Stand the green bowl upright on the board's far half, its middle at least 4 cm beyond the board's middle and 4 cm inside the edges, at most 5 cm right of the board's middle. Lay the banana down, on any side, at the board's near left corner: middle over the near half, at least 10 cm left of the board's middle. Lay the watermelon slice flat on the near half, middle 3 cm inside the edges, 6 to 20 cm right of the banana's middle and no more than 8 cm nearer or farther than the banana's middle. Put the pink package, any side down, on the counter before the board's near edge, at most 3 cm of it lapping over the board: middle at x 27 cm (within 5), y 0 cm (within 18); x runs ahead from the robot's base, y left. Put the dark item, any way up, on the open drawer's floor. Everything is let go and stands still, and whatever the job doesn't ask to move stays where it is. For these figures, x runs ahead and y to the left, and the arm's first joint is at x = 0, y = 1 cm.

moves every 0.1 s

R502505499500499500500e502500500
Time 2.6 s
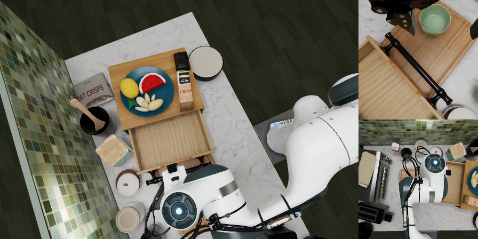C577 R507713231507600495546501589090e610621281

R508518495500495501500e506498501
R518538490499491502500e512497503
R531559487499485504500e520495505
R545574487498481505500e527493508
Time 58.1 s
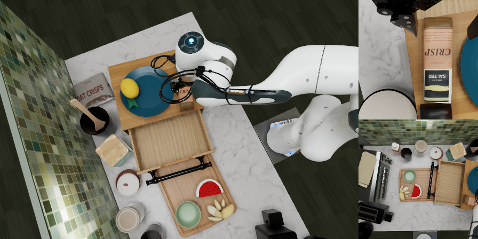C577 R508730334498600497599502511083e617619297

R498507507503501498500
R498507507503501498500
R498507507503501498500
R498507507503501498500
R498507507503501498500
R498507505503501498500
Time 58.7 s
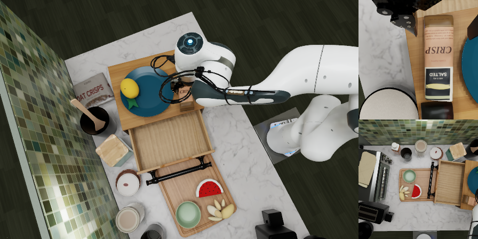C577 R508731335499600498600501510083e616619297

R497505503
R497503502
R498501502
R499499502
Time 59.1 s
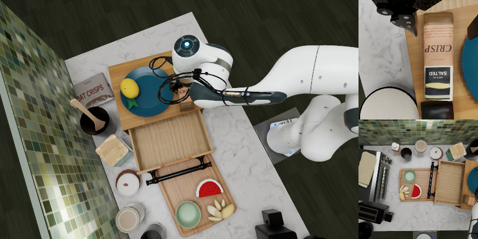C577 R508732335500600500600500509083e614620297

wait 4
R501515499
R501530497
R500538496500499500500
R500540497
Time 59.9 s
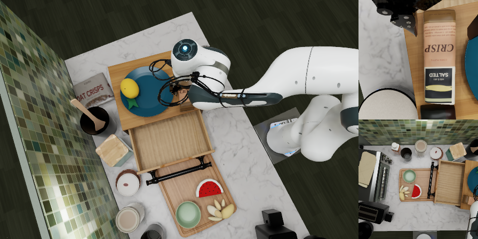C577 R508738335502600499600498510083e612620298

R500536499
R500527500
R500520500
R500513500
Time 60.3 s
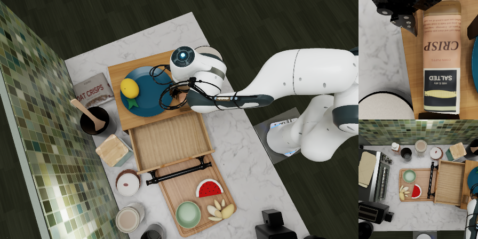C577 R508746334503600499599498510083e609621299

R500509500
R500506500501500503460
R501505500501500503460
R501504500500500503460
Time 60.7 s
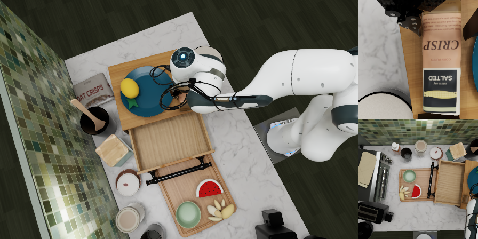C577 R507747334502600499599498510066e608622299

R501504500500500502460
R501504500500500502460
R502504500500500502460
R502504500500500502460
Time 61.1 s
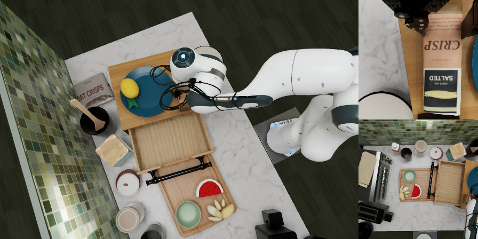C577 R507746334502600499599498510056e608622299

R502504500500500502460
R502504500
R502504500
R502504500
R502504500
R501499497
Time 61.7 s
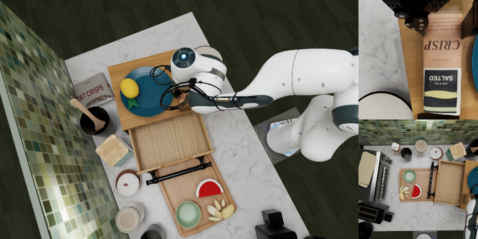C577 R507747335501600500599499510056e609621299

R501493495
R500473492
R499454488
R500456489
R501463491
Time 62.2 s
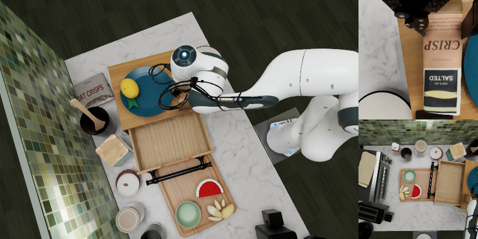C577 R506739333500600500599500511056e611621298

R502478494
R503489495
R503494496
R503494496
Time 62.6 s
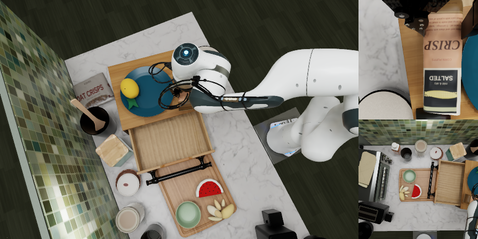C577 R506737333499600500599501511056e613620297

R502494496
R501494496
R500494496
R500494496
R500494496
R500494496
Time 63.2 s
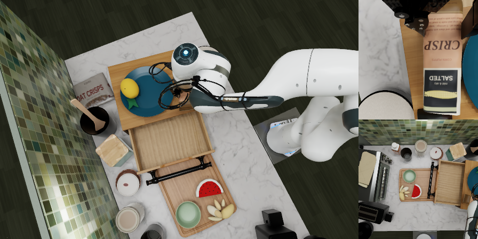C577 R507736333500600500599500510056e613620297

R500494497
R500495497
R500497497
R500498497
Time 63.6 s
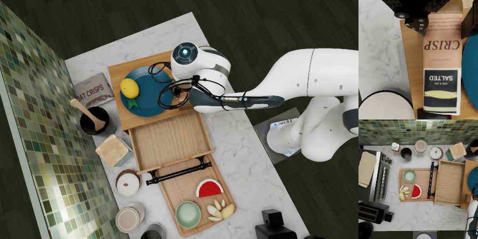C577 R507735332500600500599500510056e614620297

R500499498
R500499498
R500499498
R500499498
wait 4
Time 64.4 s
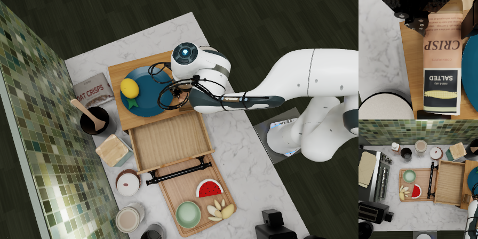C577 R507735331500600499599500510056e614620297

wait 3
R507501493500499500490
R514501486500498500490
R523502475501496499490
R531503466501495499490
R536504462501495499490
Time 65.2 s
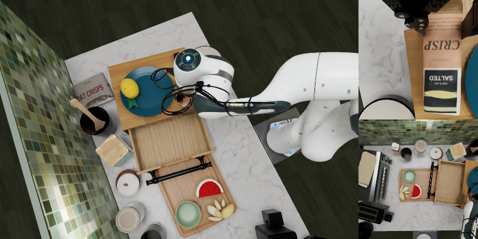C577 R511735325502600499599498514056e618619295

R539504461501495500490
R540504461501495500490
R539504463501495500490
R539504462501495500490
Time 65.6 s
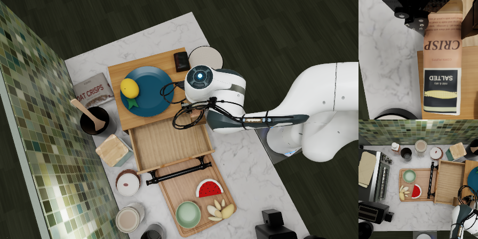C577 R521736314504600500598497519056e627618291

R538505462501495500490
R538505462501495501490
R538505462501495501490
R538506462501495501490
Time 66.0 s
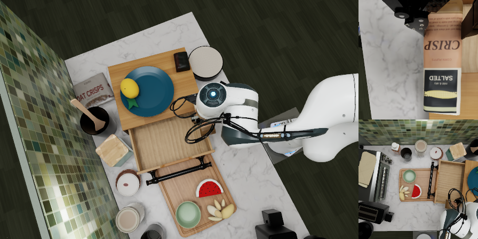C577 R530737302505600501597495524056e637618288

R537506463501495500490
R537508464501495500490
R536509464500495500490
R535511465500495501490
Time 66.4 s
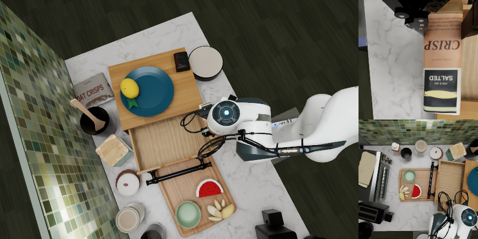C577 R540739291506600501595494530056e646619286

R534514465501495501490
R534516465501495501490
R533518466501495501490
R530522467501495501490
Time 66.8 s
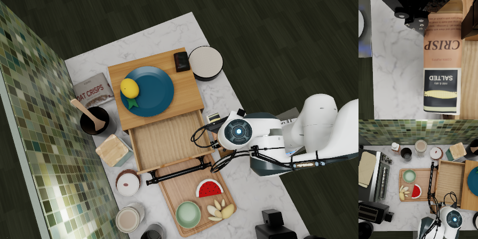C577 R550743281508600502593492535056e653621286

R528526469500495501490
R525529471500495502490
R520535474500494502490
R518539476500494502490
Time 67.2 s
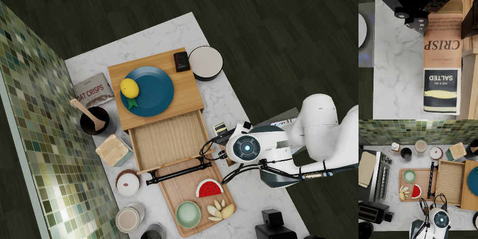C577 R559750272509600503591490540056e656622286

R515542478500495502490
R511546482500496502490
R508551485500496501490
R505553487500497501490
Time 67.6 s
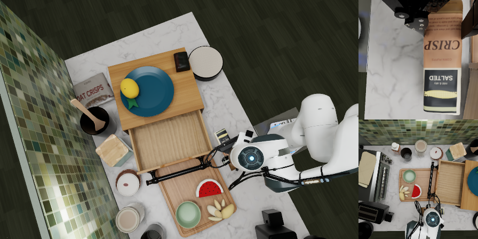C577 R563762268508600504590491543056e653621286

R503550489
R501547491
R499539493
R497532495
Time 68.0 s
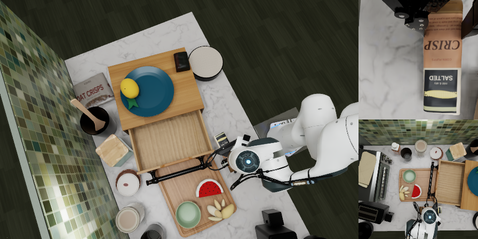C577 R565773266509600504589490544056e642619285

R496525498
R495519500
R495514501500499502526
R495509501500498502526
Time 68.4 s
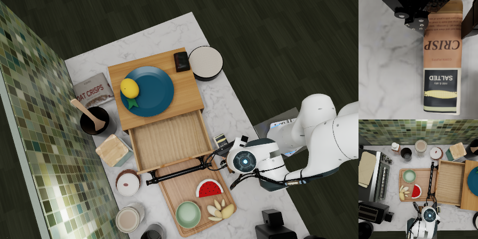C577 R565778265510599503590490543058e636618284

R495507502501498502526
R496505502501498502519
R496505502501498502511
R496505502
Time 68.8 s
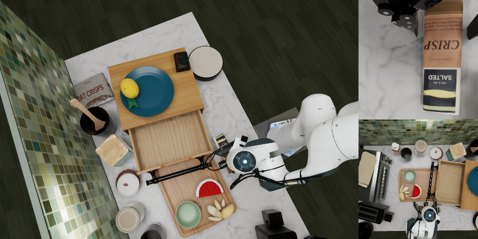C577 R565778265510599503589490544081e636618284

R496505502
R496505502
R497505502
R499505501
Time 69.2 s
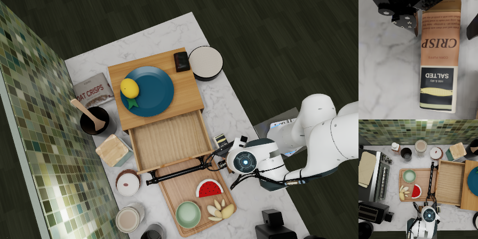C577 R563778265508600504589491545081e635618284

R501504501
R501502501
hold
R500490501
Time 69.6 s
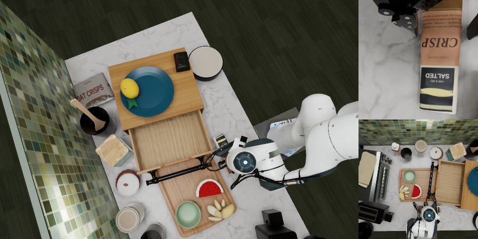C577 R564779265508600504589491545081e635618284

R500480500
R500458500
R501438500
R501422499
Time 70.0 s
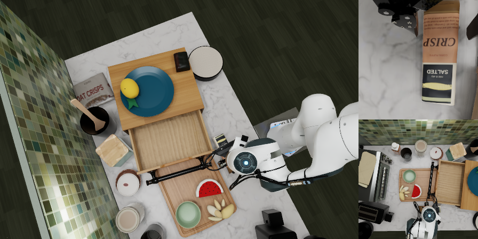C577 R563771267508599506589490544081e642619285

R502414496
R502415499496499503500
R501418503494498505500
R498434512492498506509
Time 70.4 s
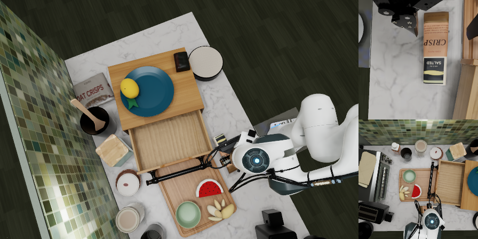C577 R560749269504600506590494543081e661623287

R496448520492498506509
R500468515493498503508
R503482509496498501500
R507491503497497499500
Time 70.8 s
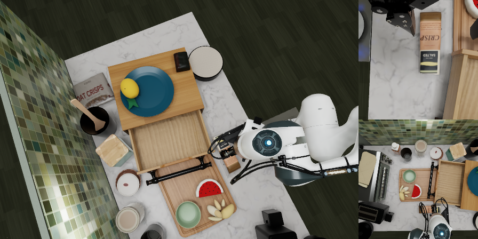C577 R557740274498600501590501543090e670627289

R508496499498497498500
R509496499498497498500
R509496499498497498500
R509496499498497498500
R509496499498497498500
R509496499498497498500
R509496499498497498500
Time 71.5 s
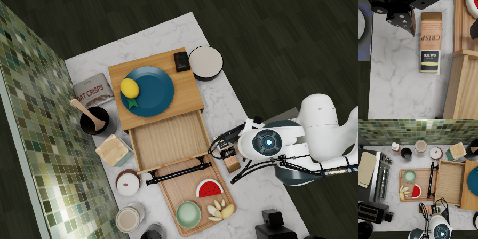C577 R558740274499600501590501544090e671627289

R507496498498498498500
R505497497
R503498496
R502499496
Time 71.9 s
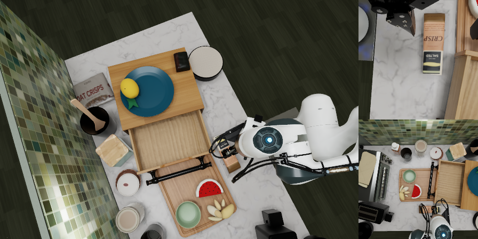C577 R559739275500600500589500545090e672628289

R501499496
R501499496
R501499495
R501499495
R501499495
R501499495
R501499495
R501499495
R500499496
R500499496
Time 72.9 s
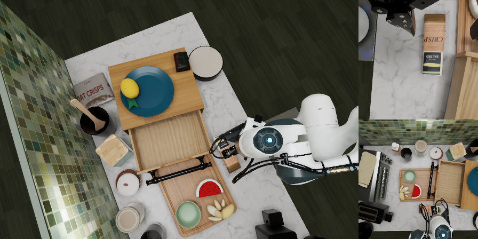C577 R559739274500600500589500545090e672628290

R500499497
R500499497
R496497498e497498499
R485492502e487493496
R468483510498502500500e471486492
R446475522497503500500e451478489
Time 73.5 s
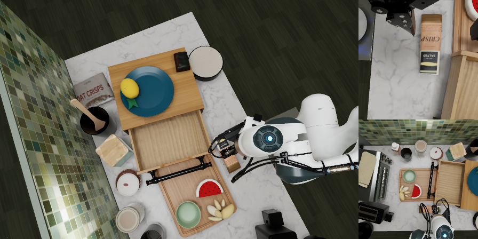C577 R556736275498600499589502545090e670627289

R425470540497505499500e427471487
R408470562497506498500e404468491
R397475586498507497500e385469500
R421488570499505495500e404477505
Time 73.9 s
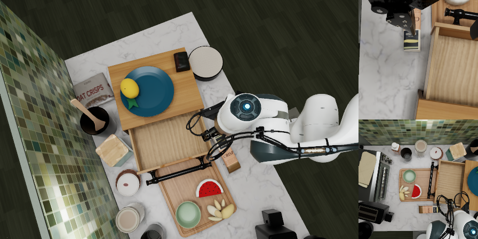C577 R534725291495600495592507539090e653621286

R421495586499506495500e397484516
R423501606500507495500e395493527
R440501586501505497500e419498523
R442505608501507497500e415505533
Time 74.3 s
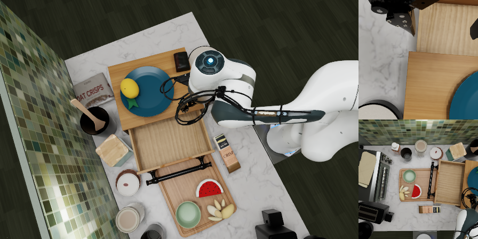C577 R515723317496600494594506532090e630618291

R449512625502507497500e416513543
R462510599502505497500e434513535
R469516613503506496500e433519542
R478521617504506495500e437524546
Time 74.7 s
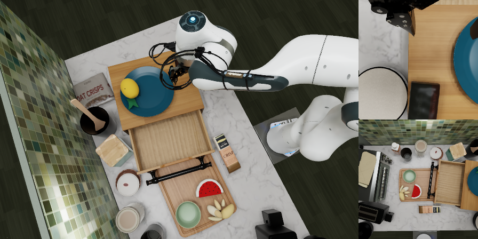C577 R506725349496600496597505526090e613621301

R484522620504506496500e442528550
R490523608503506496500e451528548
R493520579502504497500e462524539
R492514544501502497500e474518525
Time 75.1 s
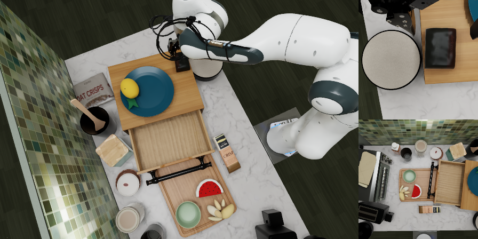C577 R505730379498600499598502519090e602626311

R490508519
R491503506
R494502504
R496502504
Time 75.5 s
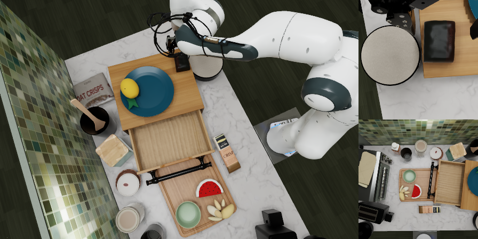C577 R503731381499600498598502519090e600628313

R497504505
R497505505
R497505505
R497505505
R497505505
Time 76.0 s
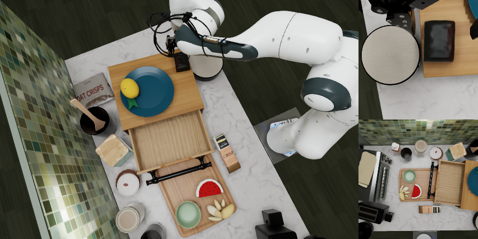C577 R503731381499600499598501520090e599628313

R497505504
R498504503
R499503502
hold
